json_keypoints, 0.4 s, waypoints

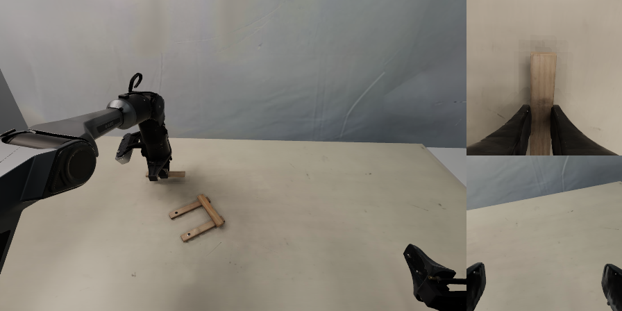R 176 -307 178, 95 -7 -31, -12 -98 -17, 100. L 507 195 37, 11 0 -99, 99 4 11, 17. Camera -1 5 507, 78 -1 -63, 1 -100 2
{"right": {"points": [62.0, -298.5, 215.0, 183.3, -248.0, 188.4, 168.4, -365.1, 167.9]}, "left": {"points": [493.4, 195.9, 156.0, 524.9, 196.2, 38.7, 488.2, 194.7, 34.7]}}

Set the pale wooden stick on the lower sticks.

{"left": {"points": [427.6, 162.7, 174.3, 444.2, 155.0, 55.3, 426.1, 163.4, 53.9]}}
